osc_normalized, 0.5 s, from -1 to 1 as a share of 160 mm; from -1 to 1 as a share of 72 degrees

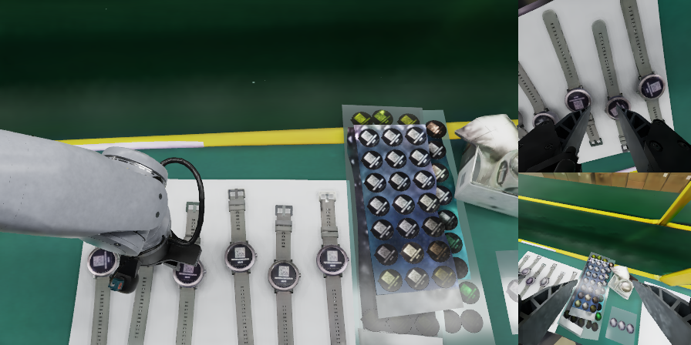R 356 -294 338, 56 16 -81, 27 -96 0, 82. L 307 159 43, 0 -1 -100, 34 94 0, 39. Camera 108 23 847, 37 -2 -93, -5 -100 0

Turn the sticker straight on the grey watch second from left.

[0.000, 0.000, 0.000, 0.000, 0.000, 0.000, -0.99, 0.052, 0.081, -0.029, 0.000, 0.000, -0.002, 0.07]
